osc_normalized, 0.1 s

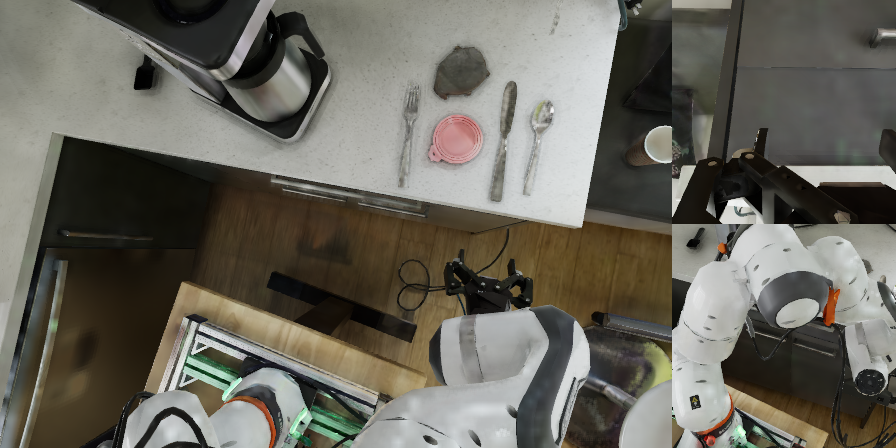R 430 -309 -40, 70 10 -71, -14 99 0, 87. Camera 384 -153 753, 1 18 -98, 33 -93 -16

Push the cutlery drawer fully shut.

[0.000, 0.000, 0.000, 0.000, 0.000, 0.000, -1.00]
